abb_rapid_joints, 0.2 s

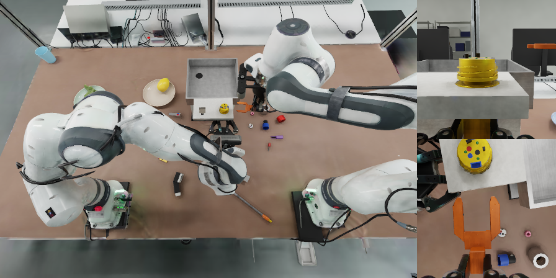R joints 22 -15 24 -129 6 117 -39, 324 -168 306, 1 0 -100, 99 -11 1, 15. L joints -52 42 -37 -114 112 77 -144, 332 -45 209, 100 0 -1, 0 -100 -1, 26. Camera -54 20 937, 35 1 -94, -1 -100 -1
T_ROB_R: MoveAbsJ [22.0,-14.7,24.0,-129.4,6.2,117.4,-39.3], vmax, fine, tool0;
T_ROB_R: g_MoveTo 15.4;
T_ROB_L: MoveAbsJ [-52.1,41.6,-36.6,-113.6,111.6,76.6,-144.2], vmax, fine, tool0;
T_ROB_L: g_MoveTo 26.4;

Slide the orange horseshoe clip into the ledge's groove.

T_ROB_R: MoveAbsJ [22.6,-9.7,24.2,-124.6,4.8,116.2,-41.7], vmax, fine, tool0;
T_ROB_R: g_MoveTo 0.2;
T_ROB_L: g_MoveTo 0.4;
